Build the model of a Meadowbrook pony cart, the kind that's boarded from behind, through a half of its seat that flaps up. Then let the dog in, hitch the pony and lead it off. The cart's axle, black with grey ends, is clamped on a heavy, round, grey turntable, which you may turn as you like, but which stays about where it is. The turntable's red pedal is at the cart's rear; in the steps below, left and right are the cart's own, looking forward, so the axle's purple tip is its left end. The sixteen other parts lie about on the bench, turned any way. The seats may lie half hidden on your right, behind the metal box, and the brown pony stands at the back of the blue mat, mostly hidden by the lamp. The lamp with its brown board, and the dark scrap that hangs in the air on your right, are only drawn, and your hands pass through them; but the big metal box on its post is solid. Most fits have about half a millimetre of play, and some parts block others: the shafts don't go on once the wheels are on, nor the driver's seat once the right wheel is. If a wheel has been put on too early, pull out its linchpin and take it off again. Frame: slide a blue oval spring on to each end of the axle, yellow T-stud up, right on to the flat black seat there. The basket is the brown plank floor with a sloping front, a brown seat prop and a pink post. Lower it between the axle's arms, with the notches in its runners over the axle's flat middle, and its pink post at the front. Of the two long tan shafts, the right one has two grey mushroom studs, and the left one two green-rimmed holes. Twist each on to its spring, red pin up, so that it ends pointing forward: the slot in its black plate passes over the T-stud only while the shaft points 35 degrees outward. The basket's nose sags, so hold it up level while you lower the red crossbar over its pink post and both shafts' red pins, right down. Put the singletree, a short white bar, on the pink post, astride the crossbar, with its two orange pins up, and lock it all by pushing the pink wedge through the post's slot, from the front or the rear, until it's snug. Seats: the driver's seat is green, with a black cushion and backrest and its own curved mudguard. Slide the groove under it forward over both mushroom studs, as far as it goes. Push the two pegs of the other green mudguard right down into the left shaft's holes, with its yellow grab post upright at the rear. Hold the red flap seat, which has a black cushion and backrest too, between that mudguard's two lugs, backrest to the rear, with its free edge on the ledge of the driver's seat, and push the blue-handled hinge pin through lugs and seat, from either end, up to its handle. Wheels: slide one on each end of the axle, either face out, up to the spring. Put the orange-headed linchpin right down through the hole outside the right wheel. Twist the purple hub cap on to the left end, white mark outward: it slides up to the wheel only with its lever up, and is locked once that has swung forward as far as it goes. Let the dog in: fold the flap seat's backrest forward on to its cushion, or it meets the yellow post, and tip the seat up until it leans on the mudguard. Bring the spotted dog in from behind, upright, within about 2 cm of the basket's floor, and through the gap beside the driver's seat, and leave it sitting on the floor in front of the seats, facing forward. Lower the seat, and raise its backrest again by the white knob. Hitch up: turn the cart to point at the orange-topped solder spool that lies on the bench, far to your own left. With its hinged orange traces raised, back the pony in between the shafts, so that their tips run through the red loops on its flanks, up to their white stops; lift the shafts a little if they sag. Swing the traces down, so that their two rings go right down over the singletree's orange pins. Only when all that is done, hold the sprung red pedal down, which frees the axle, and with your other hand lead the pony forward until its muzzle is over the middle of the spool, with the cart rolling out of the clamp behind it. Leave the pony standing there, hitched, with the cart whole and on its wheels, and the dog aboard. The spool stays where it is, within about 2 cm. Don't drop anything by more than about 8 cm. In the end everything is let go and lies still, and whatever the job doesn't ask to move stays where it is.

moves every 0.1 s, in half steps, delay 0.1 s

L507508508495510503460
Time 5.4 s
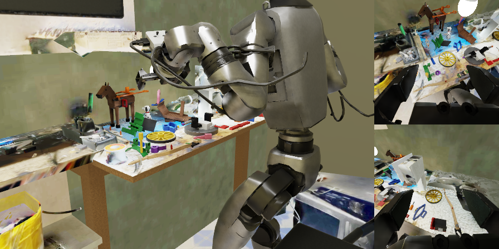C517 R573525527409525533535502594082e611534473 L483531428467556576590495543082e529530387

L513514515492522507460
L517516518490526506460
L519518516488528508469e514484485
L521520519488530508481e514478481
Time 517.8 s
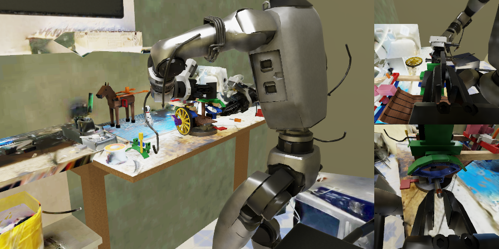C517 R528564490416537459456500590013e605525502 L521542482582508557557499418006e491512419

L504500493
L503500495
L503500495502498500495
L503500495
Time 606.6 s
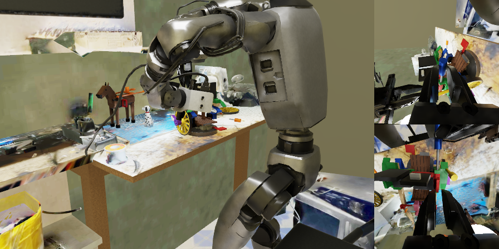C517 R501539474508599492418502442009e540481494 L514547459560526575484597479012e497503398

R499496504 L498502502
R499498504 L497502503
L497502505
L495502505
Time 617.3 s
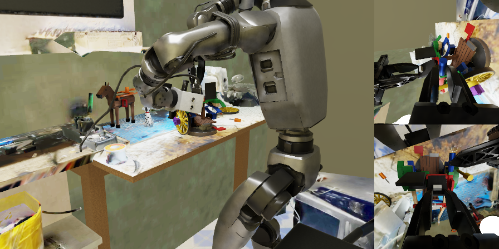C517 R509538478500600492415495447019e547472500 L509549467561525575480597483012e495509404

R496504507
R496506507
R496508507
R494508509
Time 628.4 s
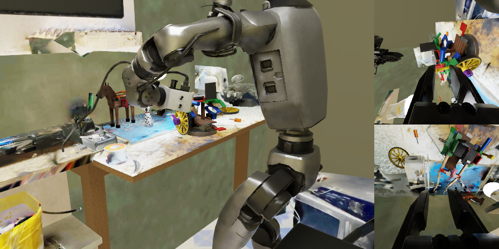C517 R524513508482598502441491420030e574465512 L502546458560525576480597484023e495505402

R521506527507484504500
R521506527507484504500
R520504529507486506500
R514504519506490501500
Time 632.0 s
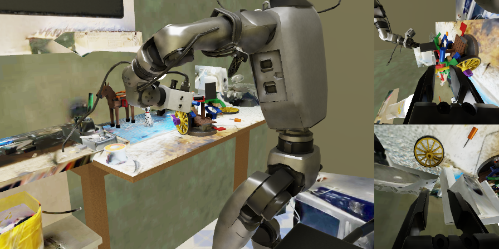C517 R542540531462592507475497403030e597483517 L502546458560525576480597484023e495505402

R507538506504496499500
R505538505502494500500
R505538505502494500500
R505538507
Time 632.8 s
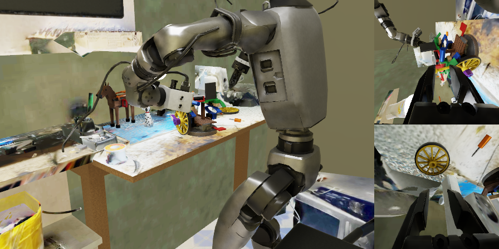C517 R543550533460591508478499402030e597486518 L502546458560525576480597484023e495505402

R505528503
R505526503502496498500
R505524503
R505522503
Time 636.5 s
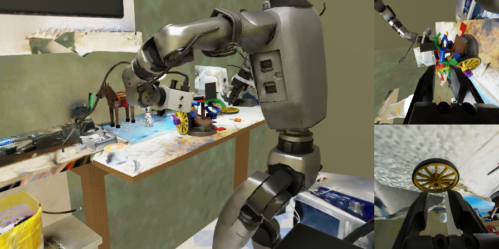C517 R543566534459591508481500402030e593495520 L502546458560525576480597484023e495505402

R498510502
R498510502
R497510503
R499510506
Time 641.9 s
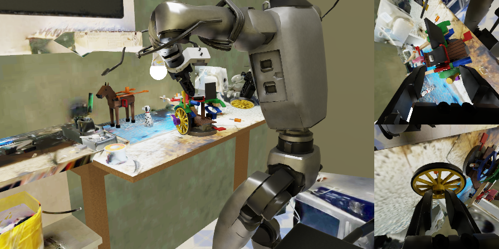C517 R551558512453585475434448446018e602487515 L505540471536575555519552417056e495494402

R500492471465530499490 L511496525465480492500
R500490473464534498490 L508500522463476492500
R499490475464534498490 L508500520463476492500
R498490473464534498490 L506498520462476494500
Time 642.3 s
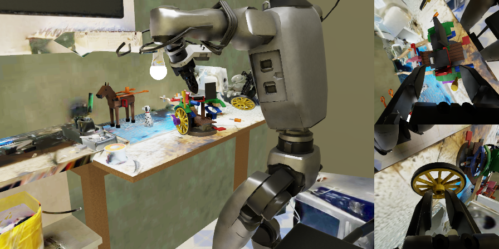C517 R551557509449580469426440469018e603487515 L506540475534584542531533411056e491495410

R494492472462532496490 L506498522462476494500
R490492471462532496490 L506498522461474492500
R482496470460532497490 L504500521461472492500
R480500469459530499490 L505496524463472492500
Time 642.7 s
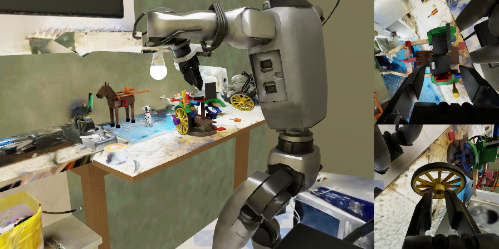C517 R550556504443573463421438500018e603488515 L509541479534591524545507411056e489495422

R476506470459530501490 L501496516477480495500
R474508476461530500490 L496496509490490498500
R483504486473522500490 L493494505
R484506490475522501490 L497494505
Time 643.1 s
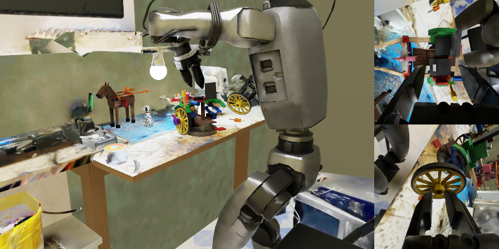C517 R546557500437565458423441525018e601492516 L509541480535592517553496415056e489495429

R484508490473522500490 L499494506
R484508488475520501490 L499494506
R484506490475518501490 L498494508
R484508488475518503490 L500494508
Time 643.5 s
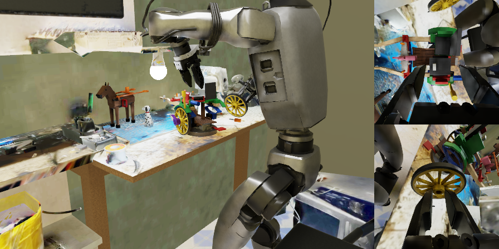C517 R544558499432560458427445540018e600495517 L509541480535592517553496415056e489495429

R485508486473520502490 L500494508
R488508489475520501490 L501494506
R488506491475518501490 L501494506
R488506491477516501490 L501494506
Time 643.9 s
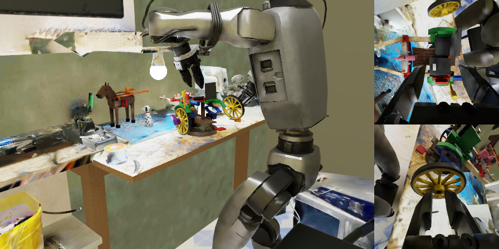C517 R541560497427554458432452555018e599499518 L509541480535592517553496415056e489495429

R490506492479514502490 L498494508
R491506492482514500490 L498492508
R493506492482512500490 L499494506
R493504492484512501490 L501494506
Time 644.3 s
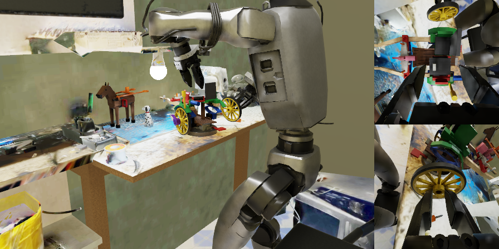C517 R540561497424550458437458565018e598502518 L509541480535592517553495415056e489495429

R493504492485510501490 L501494506
R493504492485510501490 L501494506
R493504492485508501490 L499494506
R497502493489506502490 L499494506
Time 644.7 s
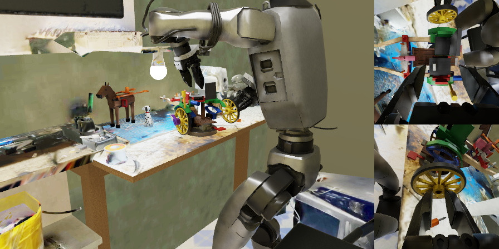C517 R539562496422547459440462571018e597504517 L509541480535592517552495415056e489495429

R497502493489506502490 L501494506
R498502491487508501490 L499494506
R494504490485508501490 L499494506
R493504492485508501490 L499494506
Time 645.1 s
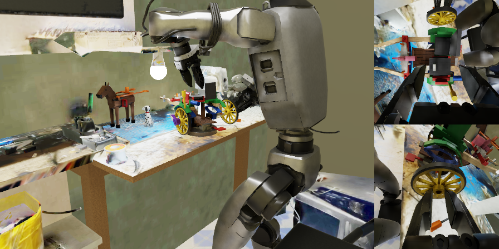C517 R538563496420544460444466576018e597506517 L509541480535592517552495415056e489495429

R493504492485508501490 L499494506
R495504493486508499490 L499494506
R498504491486508499490 L499494506
R498502491490506500490 L499496504
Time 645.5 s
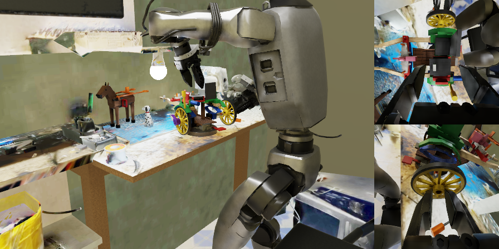C517 R537564496418542461447470580018e596507517 L509541480535592517552496415056e489495429

R500500492494502501490 L499496504
R499500494 L499496504
R500500492 L499496504
R500500492 L499496504
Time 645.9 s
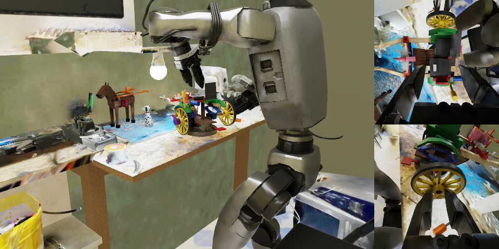C517 R537564496417542462449472581018e596508517 L509541480535592517552496415056e489494429

R502498492 L499498504
R502498492 L498498502
R502498492
R502498492
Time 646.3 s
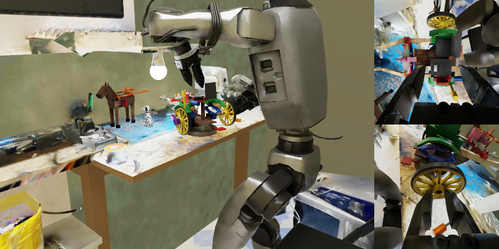C517 R537564496417541462449472581018e596508517 L509540481535592518552497415056e489494429

R500498492
R499498494
R501500496
R501500496
hold
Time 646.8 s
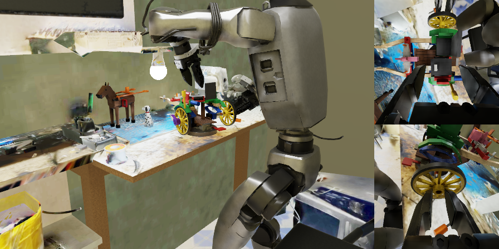C517 R537564495417541462449473581018e596508517 L509540481535592518552497415056e489494429

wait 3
R497500495
R493500492500502500490
R493498492
R497500495
hold
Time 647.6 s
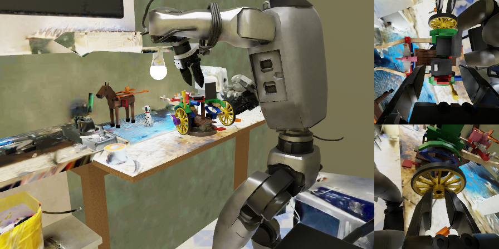C517 R536564494417540462450474582018e596509517 L509540481534592518552497415056e489494429

hold
hold
hold
hold
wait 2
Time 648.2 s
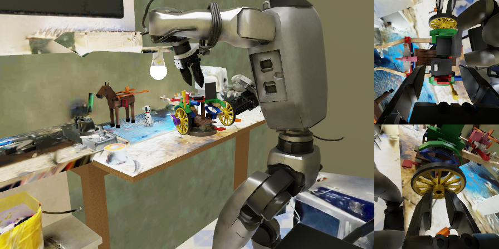C517 R536564494417541462450473582018e596509517 L509540481534592518552497415056e489494429

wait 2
R497500497
R495500497
R491500494
R491500494
R489500494
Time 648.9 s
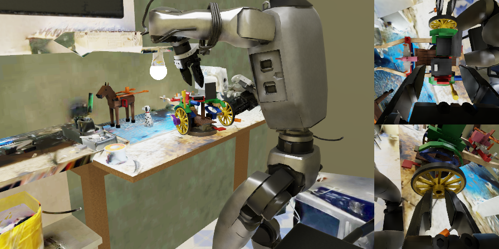C517 R536564494417541462450473582018e596509517 L509540481534592518552497415056e489494429

R489500494
R493500496
R497498497
hold
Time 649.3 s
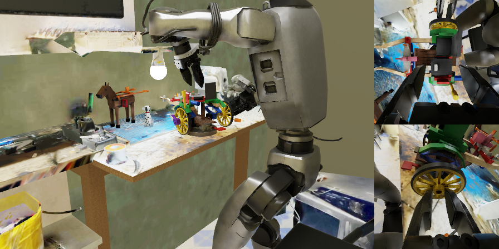C517 R534564493417541462449473582018e595509517 L509540481534592518552497415056e489494429

hold
hold
hold
R493500496
R487500493
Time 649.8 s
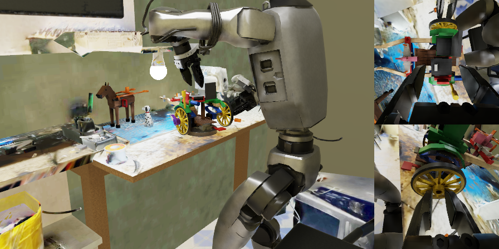C517 R534564493417541462449473582018e595509517 L509540481534592518552497415056e489494429

R487500493
R487500495
R487500495
R487500493
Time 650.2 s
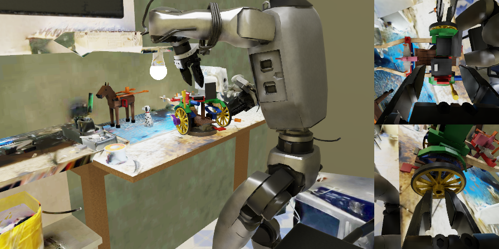C517 R532564491417541462449473582018e594510517 L509540481534592518552497415056e489494429

R489498496
R489498496
R489500496
R489500496
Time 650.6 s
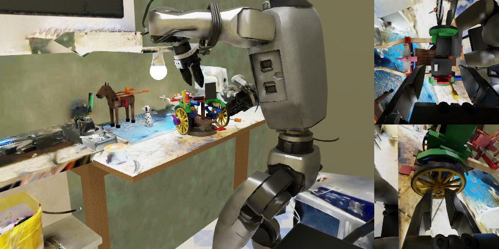C517 R531564490417541462449473582018e593510517 L509540481534592518552497415056e489494429

R487498495
R487498495
R489498496
R489498496
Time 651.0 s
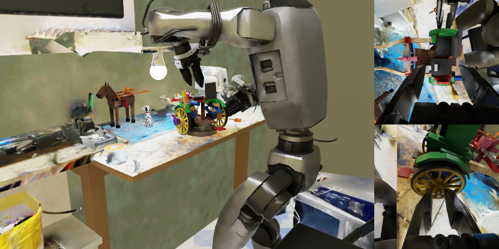C517 R529564490417541462449473582018e592511517 L509540481534592518552497415056e489494429

R489498496
R487498495
R491498496
R494498499
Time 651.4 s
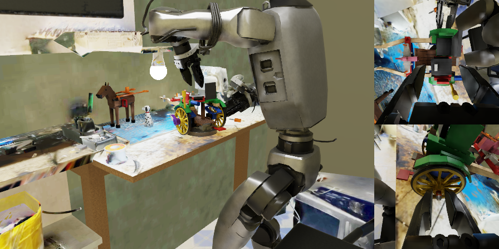C517 R528564489417541462449473582018e591511517 L509540481534592518552497415056e489494429

R494498499
R496498499
R494498499
R494498499
R494498499
R494498499
R494498499
R496498499
R497498497
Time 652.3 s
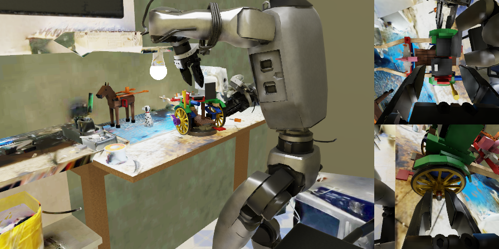C517 R528564489417541463449473582018e591511517 L509540481534592518552497415056e489494429

R496498499
R496498499
R497498497500500502514
R496498499500500502510
R498498500500500502508
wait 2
